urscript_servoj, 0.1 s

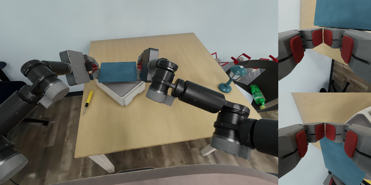R joints -51 114 -149 62 -19 -72 -16, 692 -82 141, 76 12 -64, -65 21 -73, 5. L joints -128 -96 139 -82 3 70 34, 707 172 138, 73 -23 -65, -68 -10 -73, 6. Torso joints 17. Base. Head -7 52. Camera 77 -9 672, 61 -7 -79, -12 -99 0
servoj([-0.8869, 1.9933, -2.6053, 1.0835, -0.3282, -1.2609, -0.2753]) # right
rq_move(242) # right
servoj([-2.2300, -1.6706, 2.4216, -1.4292, 0.0469, 1.2178, 0.6012]) # left
rq_move(239) # left
set_torso([0.017])
set_base([0.000, 0.000, 0.0000])
set_head([-0.1214, 0.8989])

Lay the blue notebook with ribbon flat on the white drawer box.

servoj([-0.9217, 1.9850, -2.6195, 1.0612, -0.3564, -1.2224, -0.2480]) # right
servoj([-2.1896, -1.6638, 2.4265, -1.4176, 0.0739, 1.1758, 0.5937]) # left
rq_move(240) # left
set_head([-0.1198, 0.8981])
